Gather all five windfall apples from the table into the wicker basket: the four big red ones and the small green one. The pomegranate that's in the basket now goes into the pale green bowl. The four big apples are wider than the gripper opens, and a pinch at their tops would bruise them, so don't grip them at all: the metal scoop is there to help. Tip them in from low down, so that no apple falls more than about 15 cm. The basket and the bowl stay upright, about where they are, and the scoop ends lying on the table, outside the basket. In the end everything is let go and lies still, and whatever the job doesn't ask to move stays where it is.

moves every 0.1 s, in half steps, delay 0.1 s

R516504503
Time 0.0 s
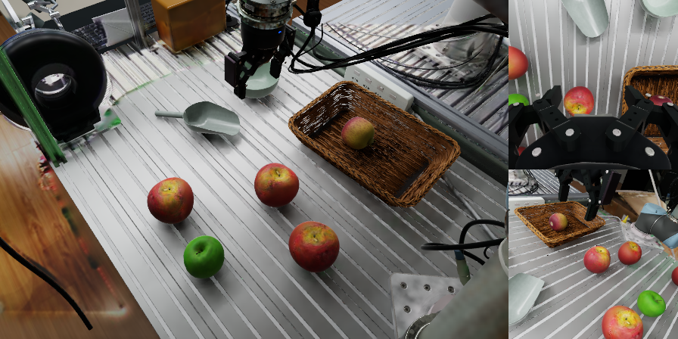C553 R497626396495600504426499432088

R534510506
R579522513498498498500
R609530519498496498500
R638538525498494496500
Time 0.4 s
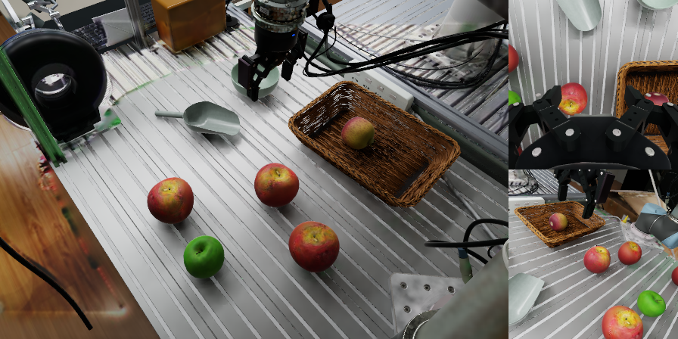C553 R509630398496600503427499431088

R646540527
R652542526498496496500
R654540526498496496500
R648546527496494496500
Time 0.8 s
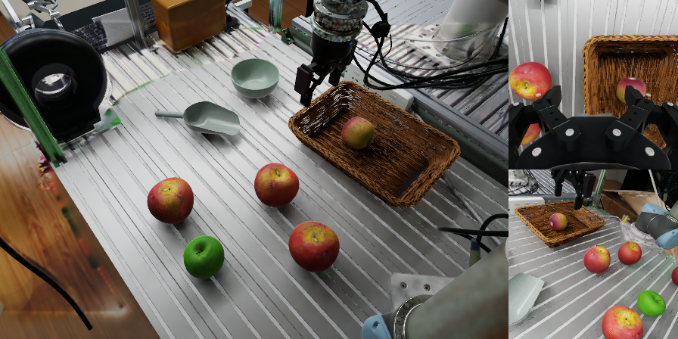C553 R536638403498600501429500429088

R644552527498496498500
R612578521498496498500
R583596515
R542586505
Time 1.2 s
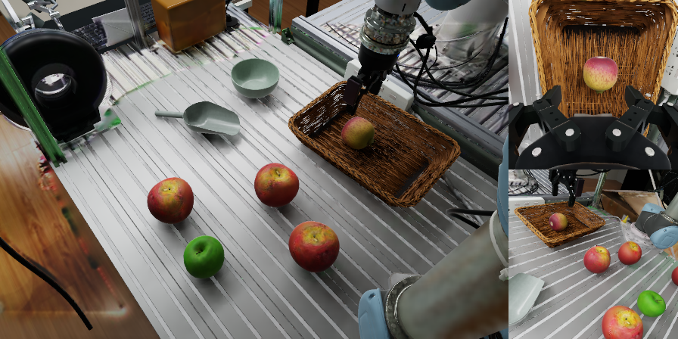C553 R556649406499600500431500428088

R522562503
R504528502
R502512502
hold
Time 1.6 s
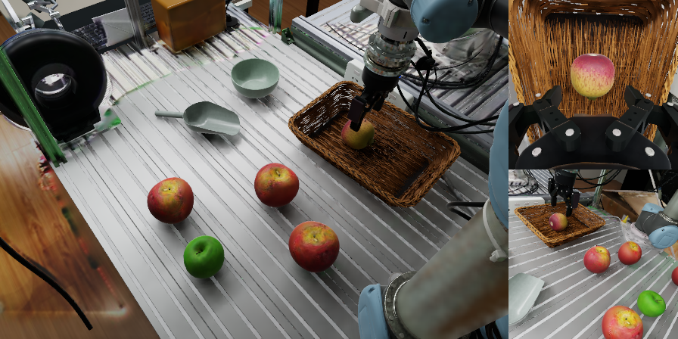C553 R560659407500600500431500427088

hold
R500516500
R500534498
R500556498
R500564498
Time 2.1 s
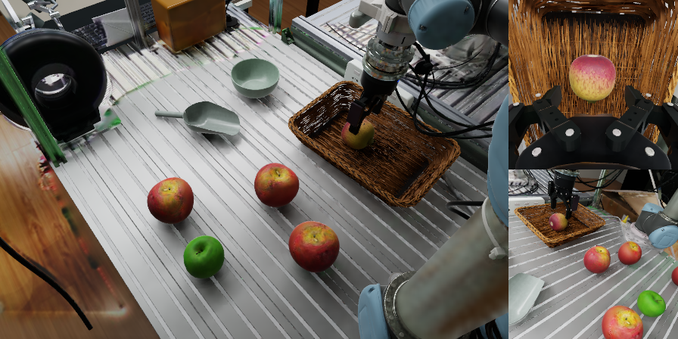C553 R560663407500600500431500427088

R498562500
R498554500
R500528500
R500510498
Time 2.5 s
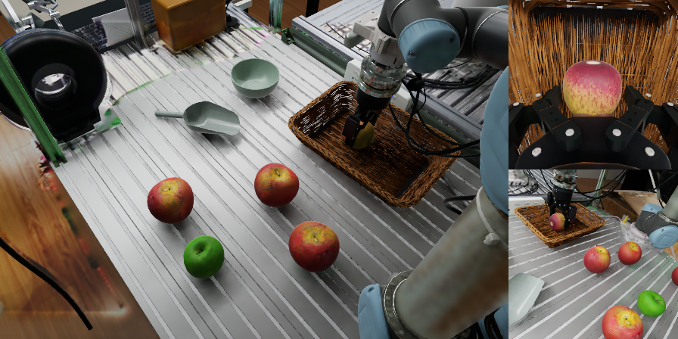C553 R560673407500600500431500427088

R500496500500500500460
R500496500500500500460
R500494500500500500460
R500494500500500500460
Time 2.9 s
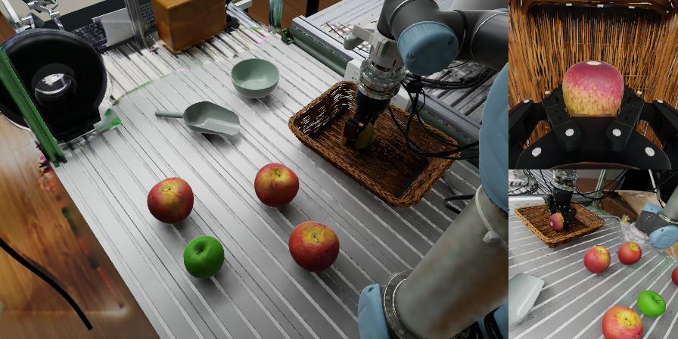C553 R560674407500600500431499427074

R500494500500500500460
R500494502500500500460
R500482500
R500468502
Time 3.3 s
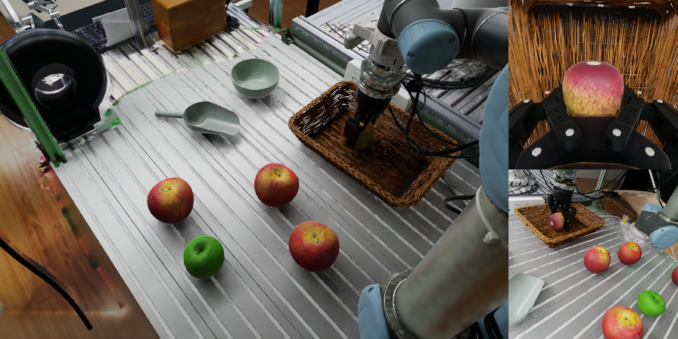C553 R560673407500600499431499427074

R500430500
R500402502
R479384517
R460388535
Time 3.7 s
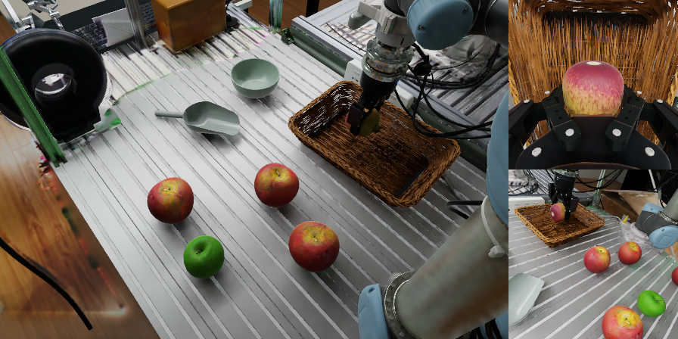C553 R560660407500600499431499427074

R424426561
R403462576
R385494589
R386496591
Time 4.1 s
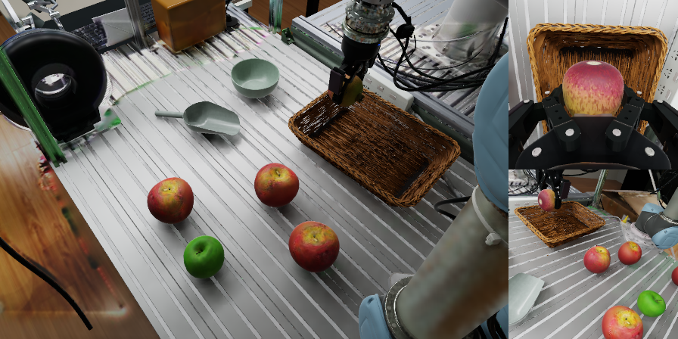C553 R546647418500600500431499427074

R388502591
R387502589
R385502589
R385502589
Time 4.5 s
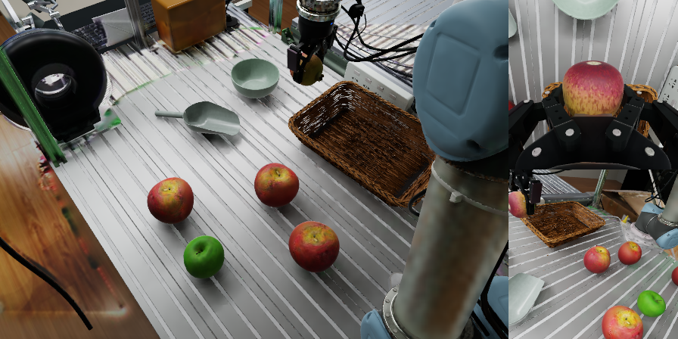C553 R522647438500600500431499427074

R387502589
R387504589
R403528576
R420552561
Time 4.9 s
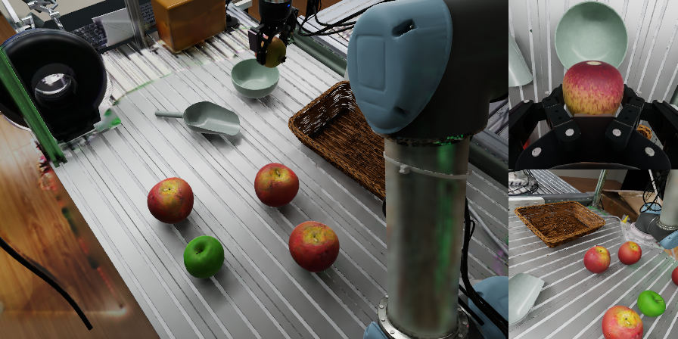C553 R504648452500600500431499427074

R458558533
R479546517
R498526502
R498512502
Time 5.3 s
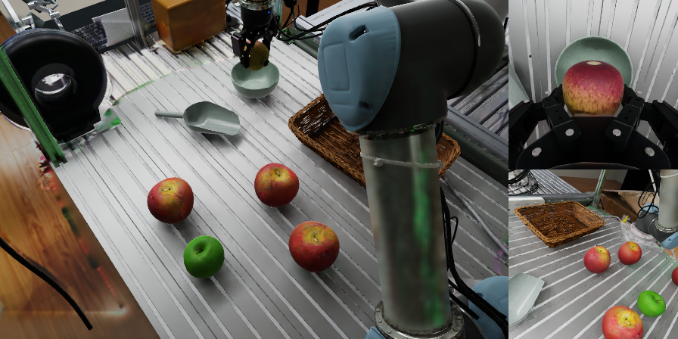C553 R496657458500600500431499427074

hold
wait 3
R500520498
R498538498
R500564498
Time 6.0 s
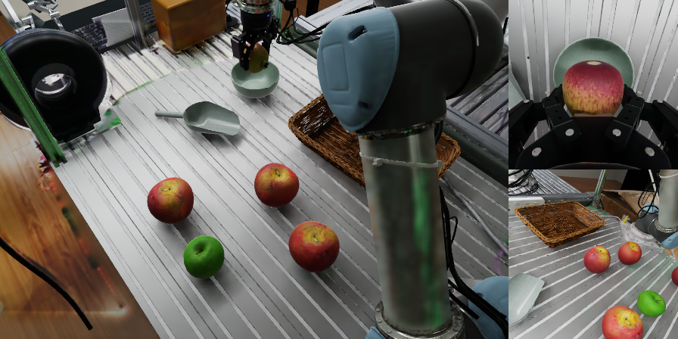C553 R496659458500600499431499427074

R498574500
R500568500
R500550500
R500524500500500500514
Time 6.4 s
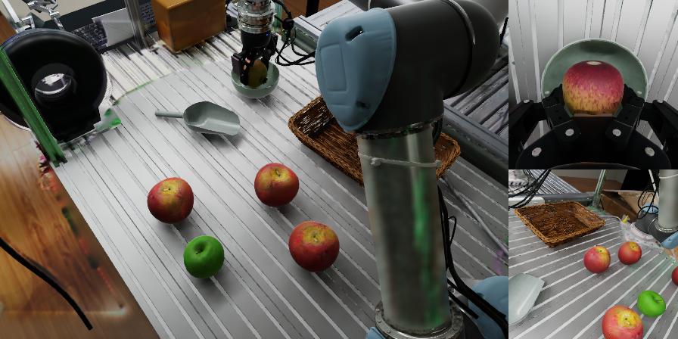C553 R496672458500600500431499427074

R500510500500500500514
R500498500500500500514
R500496500500500500512
R500482500
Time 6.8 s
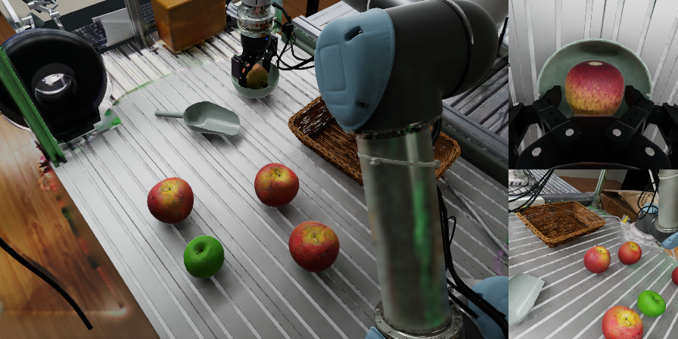C553 R496673458500600499431499427088

R500466500
R500428500
R500396500
R497376478502502500500
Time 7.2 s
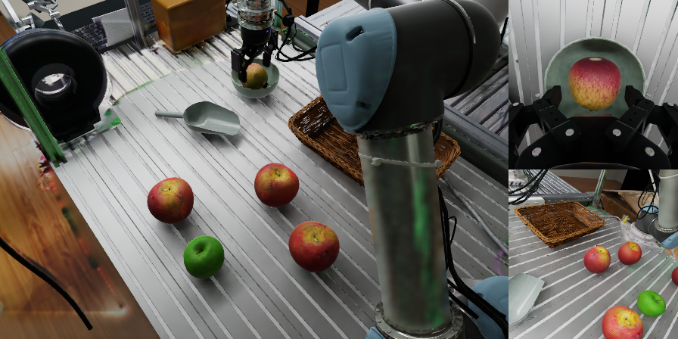C553 R496662458500600499431499427088

R493378454502504500500
R482414409502510500500
R476448379500512500500
R473484355500514500500
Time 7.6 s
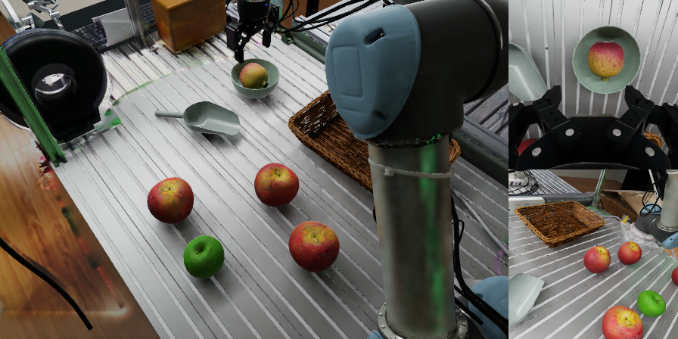C553 R494647447500600500428500430088

R475490355500514500500
R473498353500516500500
R473496353500516500500
R473496353502516500500
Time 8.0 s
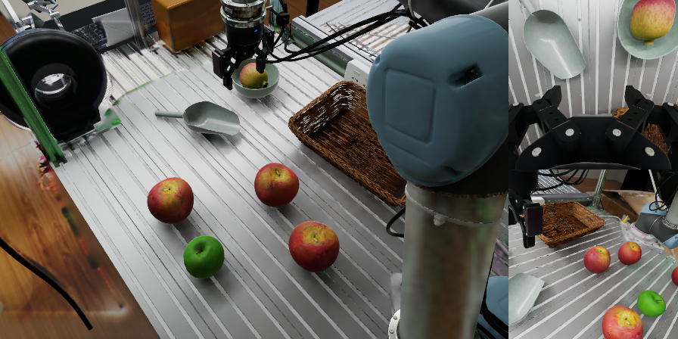C553 R489645420500600499422500437088

R475496353502514500500
R475498353500514500500
R473498353500514500500
R473498353500516502500
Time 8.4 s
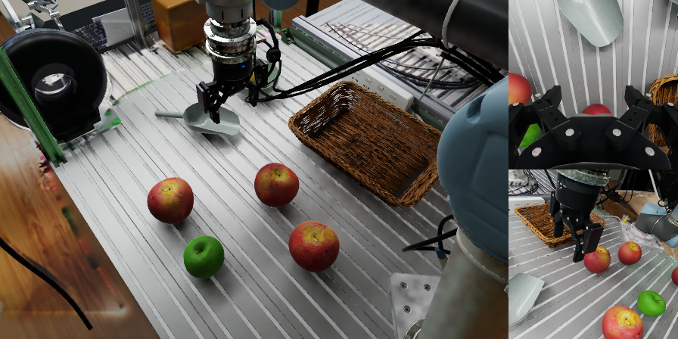C553 R484645393501600500417500445088

R473498353502516502500
R475498353500516502500
R473498351500514500500
R473498353500514500500
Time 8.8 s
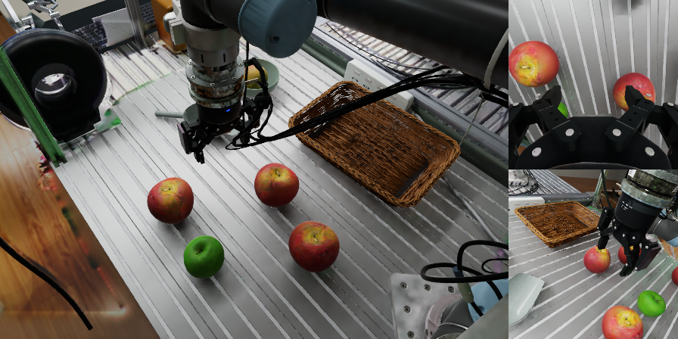C553 R479645363500600500411500455088

R473500351500514500500
R475510357500516500500
R475522361500514500500
R481556395500510500500
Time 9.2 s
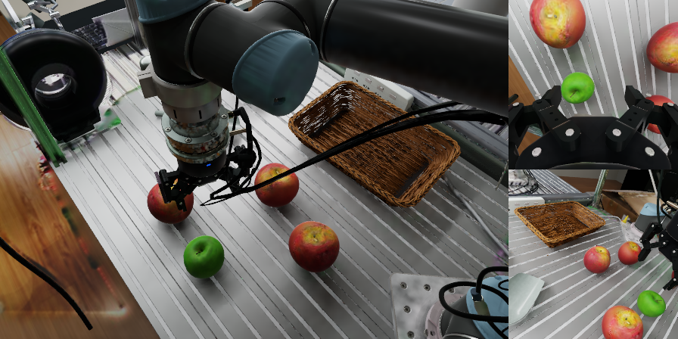C553 R474646339500600500407500462088

R487582429500506500500
R496578468
R497556486
R500526498
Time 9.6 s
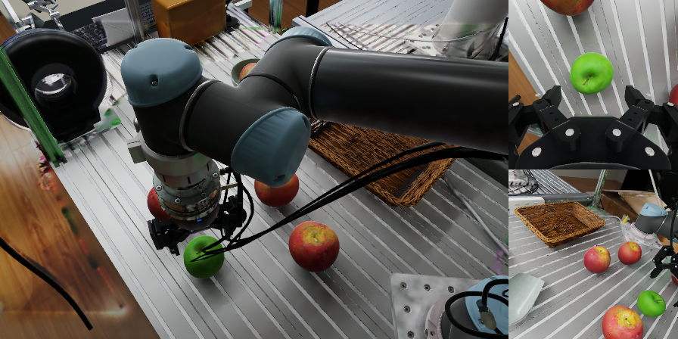C553 R472658327500600500406500466088

R500512500
hold
hold
R498518500
R496536500
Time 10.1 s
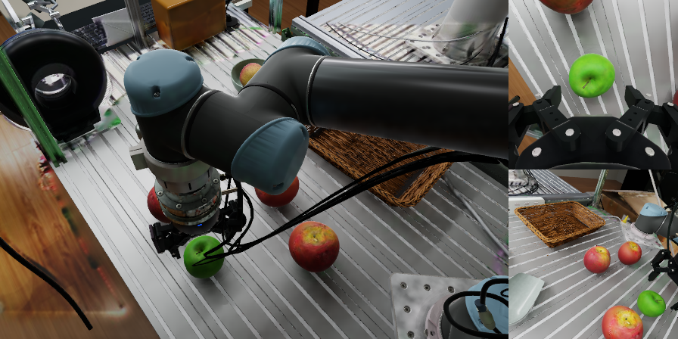C553 R472661327500600500406500466088

R498556500
R500564500
R502560500
R500552500
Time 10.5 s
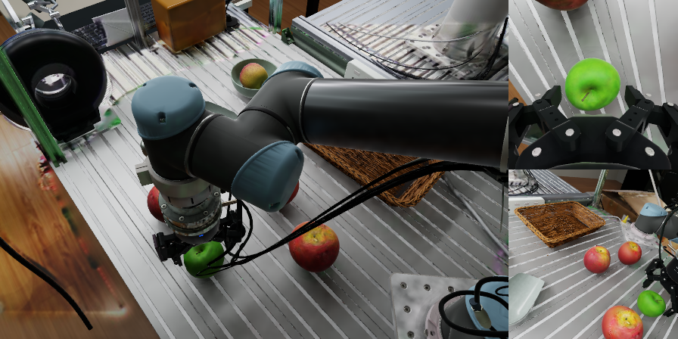C553 R472671327500600500406500466088

R500528500
R500512500
R500498500500500500460
R500496500500500500460
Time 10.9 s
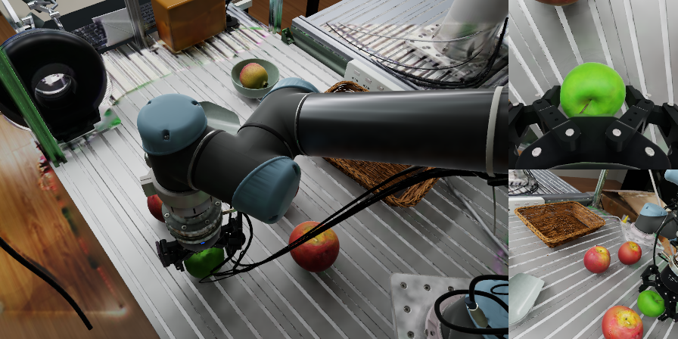C553 R472676327500600500406500466088

R500494500500500500460
R500494500500500500460
R500494500500500502460
R500494500500500502460
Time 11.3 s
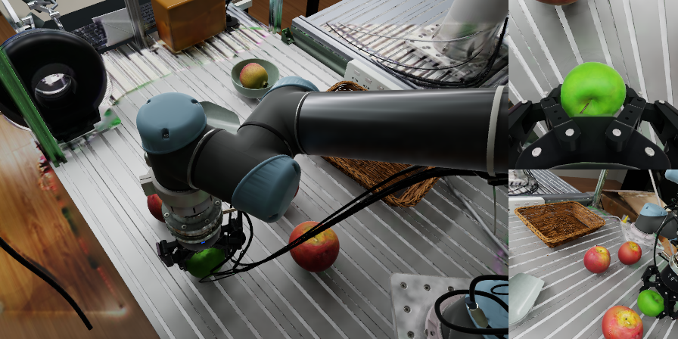C553 R472675327501600500406500466077

R498480500500500502460
R498466500
R498426500
R500396500
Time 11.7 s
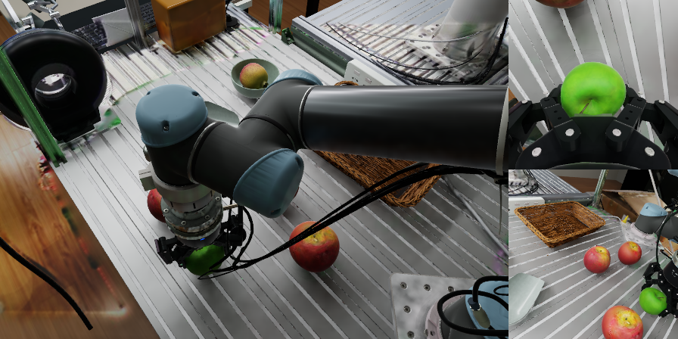C553 R472669327500600500406500466077

R515378521500502500490
R533382540
R563422576500506500490
R582458597502508500490
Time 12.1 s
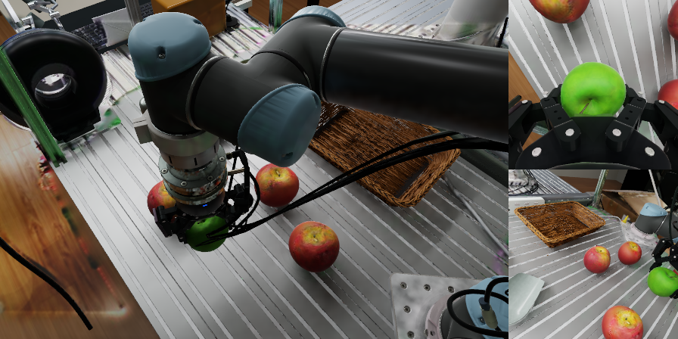C553 R476651332500600499406500467077

R597490614500510500490
R599496614500510500490
R600500616500508500490
R599500614500508500490
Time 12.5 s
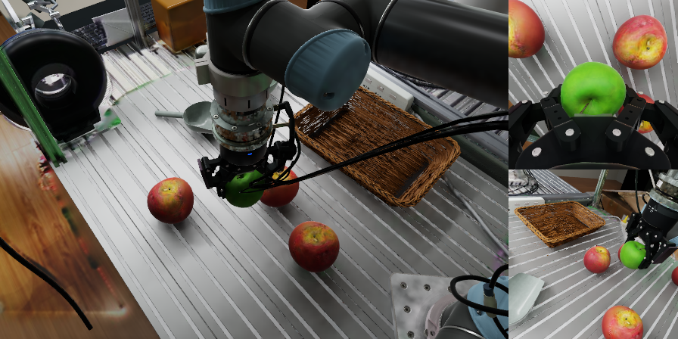C553 R495647355500600500404500473077

R600498616500508500490
R599500614500510500490
R599500614500510500490
R598500616500508500490
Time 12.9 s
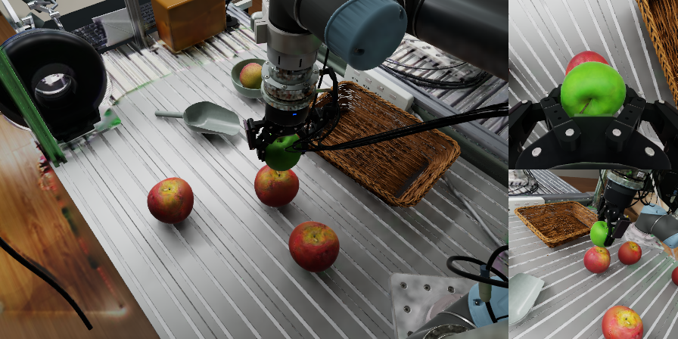C553 R514647376500600500402500479077

R598498618500508502490
R598500616500508502490
R598498616500510500490
R598500616500508500490
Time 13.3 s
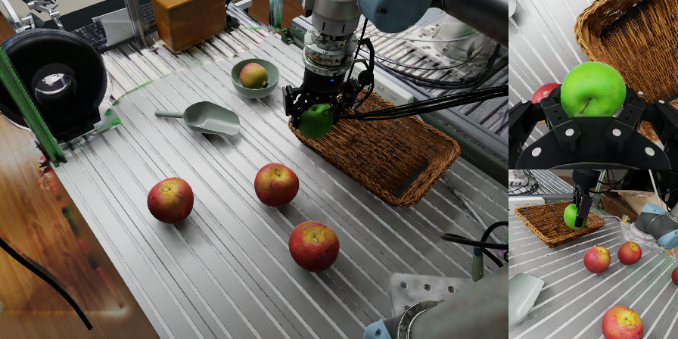C553 R530647394500600500401500483077

R600500618500508500490
R600500616500508500490
R589512607500508500490
R582526595500508500490
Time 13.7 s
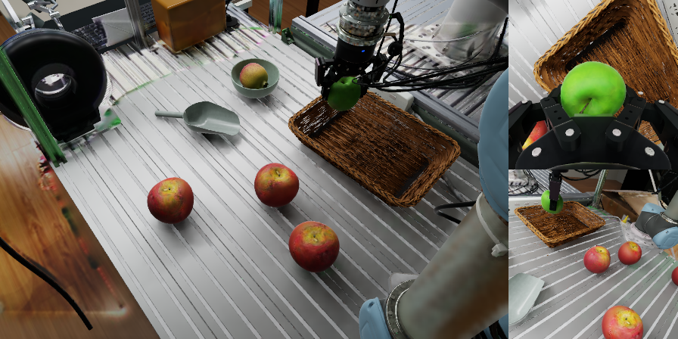C553 R548647416500600500401500489077

R552538561
R526538530
R504526506
R502512502
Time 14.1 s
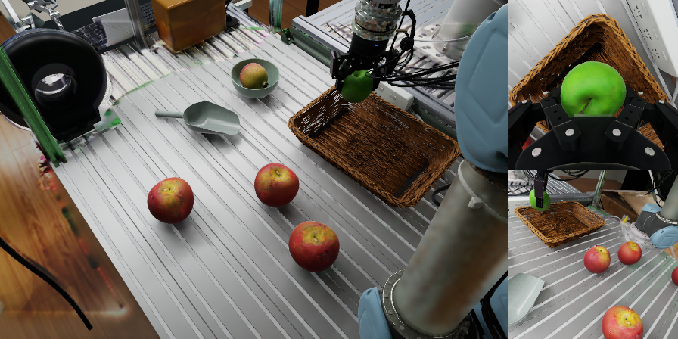C553 R556653426500600500400500491077

hold
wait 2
R500514500
R500526500
R500552500
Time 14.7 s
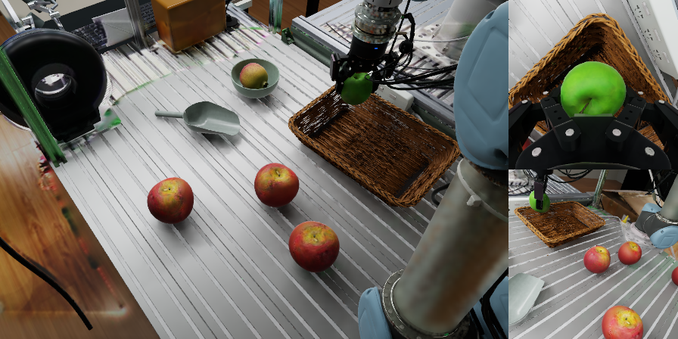C553 R556656426500600500400500491077

R500570500
R500574500
R500564500
R500546500
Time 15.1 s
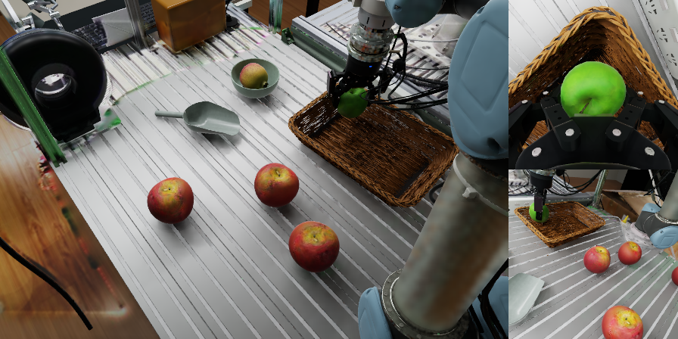C553 R557667426500600500400500491077

R500538498
R500518500500500500514
R500506500500500500511
R500496500500500500511
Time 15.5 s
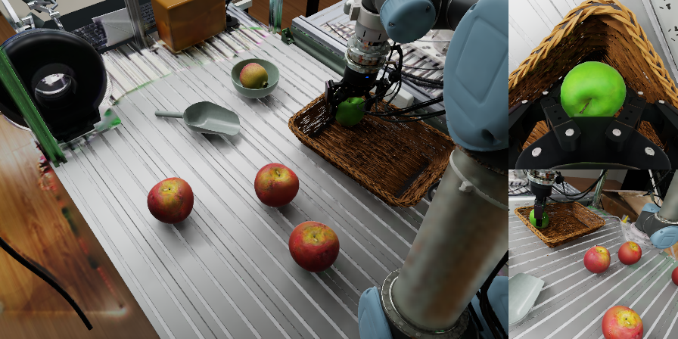C553 R557673426500600500400500491078

R500496500500500500509
R500480500
R500464502
R498426502
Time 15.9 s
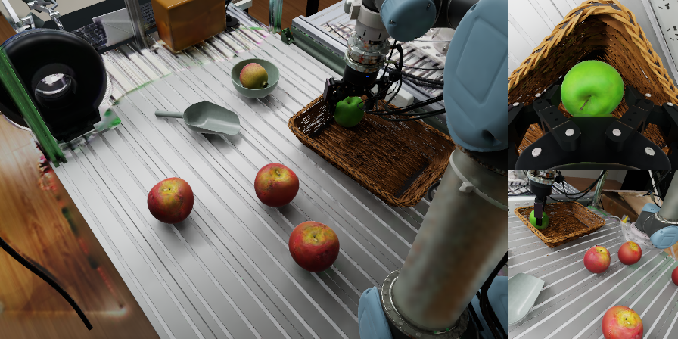C553 R557670426500600499400500491088

R498398502
R472380500502516500500
R446384499504530500500
R398426498506556500491
